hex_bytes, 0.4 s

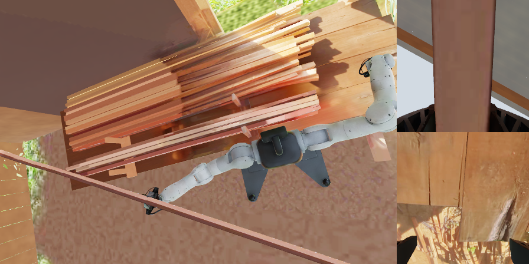R 593 1561 452, 41 91 10, -25 0 97, 78. L -631 1066 -251, 21 -96 20, -22 -25 -94, 31. Camera 1797, -32 94 8, 95 32 0

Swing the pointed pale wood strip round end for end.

80080080080080080000B8D76E389395E8D97D9FFF
